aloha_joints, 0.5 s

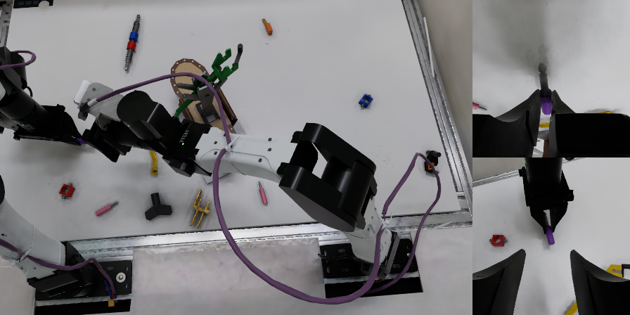R joints 61 121 84 22 -7 -2, 282 240 150, 36 90 -25, 93 -37 0, 54. L joints 14 110 76 -60 3 -66, 317 340 38, -5 -6 -100, 98 -18 -4, 13. Camera -30 -28 804, 33 -1 -94, -7 -100 -1
[0.242, 1.918, 1.324, -1.041, 0.044, -1.150, 0.16, 1.059, 2.106, 1.468, 0.386, -0.128, -0.031, 0.62]

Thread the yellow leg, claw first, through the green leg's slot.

[0.243, 1.882, 1.340, -1.052, 0.047, -1.148, 0.00, 1.059, 2.106, 1.468, 0.386, -0.128, -0.031, 0.63]
